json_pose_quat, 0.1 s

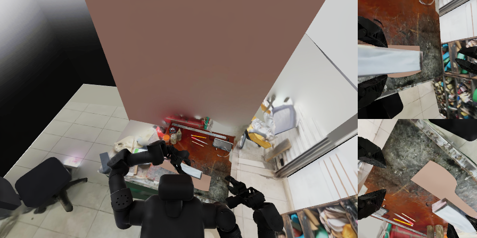R 225 -343 121, 57 26 -78, 70 33 63, 47. L 297 -89 109, -23 -60 -77, -93 36 0, 58. Camera -108 -12 1156, 64 0 -77, 3 -100 2
{"right": {"position": [0.225, -0.343, 0.121], "rotation": [0.180, 0.506, 0.796, 0.280], "gripper": 0.047}, "left": {"position": [0.297, -0.089, 0.109], "rotation": [0.279, 0.531, -0.777, 0.193], "gripper": 0.058}}

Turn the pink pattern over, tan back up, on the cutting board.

{"right": {"position": [0.225, -0.344, 0.121], "gripper": 0.048}, "left": {"position": [0.294, -0.098, 0.100], "rotation": [0.281, 0.530, -0.777, 0.191], "gripper": 0.017}}
